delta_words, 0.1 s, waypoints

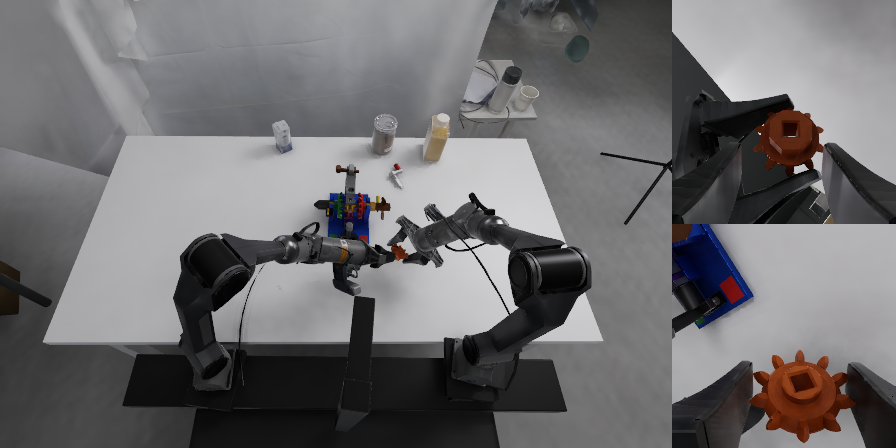R 184 852 443, -55 83 9, 67 51 -54, 56. L 132 825 414, 83 53 19, -53 65 54, 44. Camera 927, 1 85 52, 100 -2 0

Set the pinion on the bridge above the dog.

R down 1 tipaway 0 close 40 L left 1 down 4 away 1 tipnear 1 close 1
